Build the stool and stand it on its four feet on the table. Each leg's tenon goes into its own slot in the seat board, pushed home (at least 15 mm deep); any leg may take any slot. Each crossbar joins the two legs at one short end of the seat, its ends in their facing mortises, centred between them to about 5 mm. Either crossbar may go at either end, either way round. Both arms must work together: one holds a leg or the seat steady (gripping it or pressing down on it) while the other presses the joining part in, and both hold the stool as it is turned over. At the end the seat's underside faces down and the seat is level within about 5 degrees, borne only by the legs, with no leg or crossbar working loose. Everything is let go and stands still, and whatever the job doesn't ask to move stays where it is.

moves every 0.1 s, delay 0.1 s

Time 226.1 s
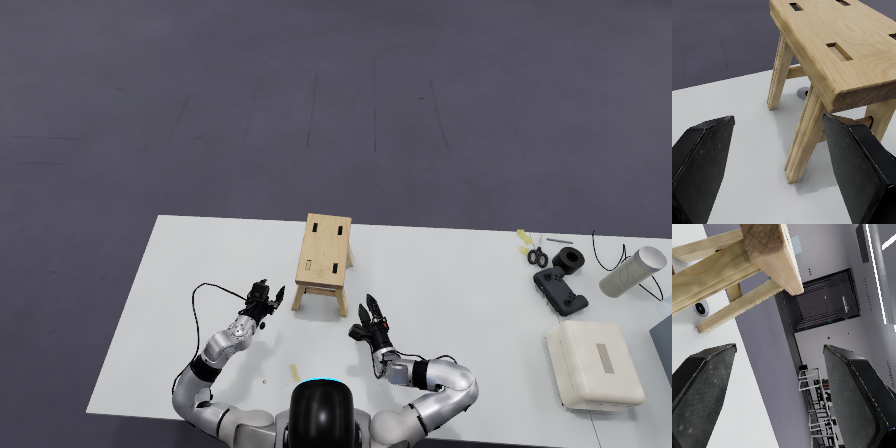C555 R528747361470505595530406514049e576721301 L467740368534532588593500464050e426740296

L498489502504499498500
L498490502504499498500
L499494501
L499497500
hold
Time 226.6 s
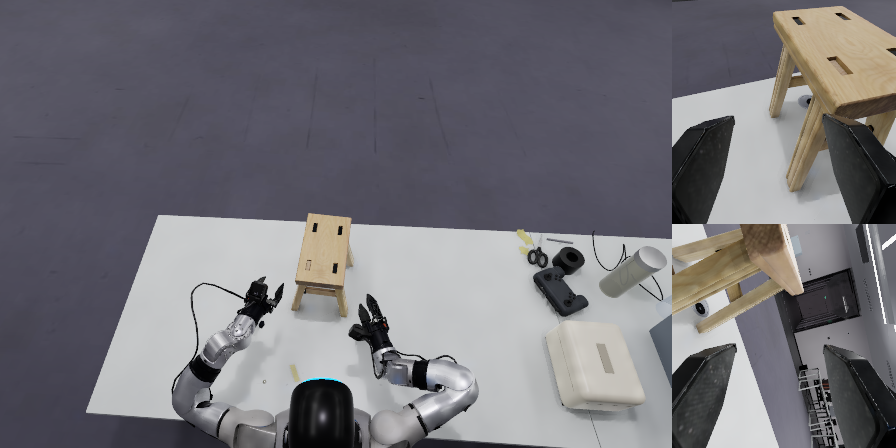C555 R528747361470505595530406514049e576721301 L466737369533529590594499465050e426740295

hold
hold
hold
hold
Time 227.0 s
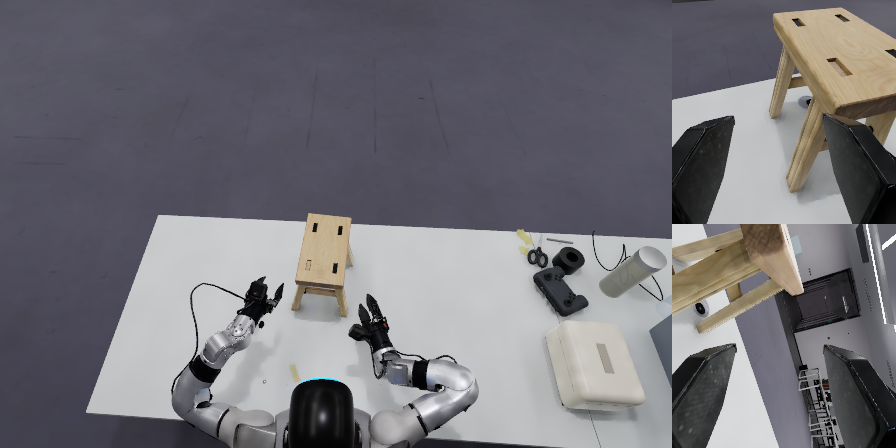C555 R528747361470505595530406514049e576721301 L466737369534529590594499465050e426739295

hold
hold
hold
hold
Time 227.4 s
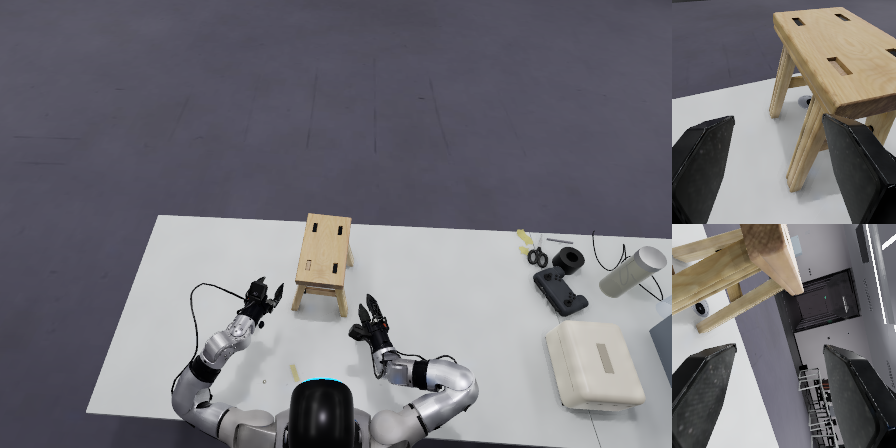C555 R528747361470505595530406514049e576721301 L466737369534529590594499465050e426740295

hold
hold
hold
hold
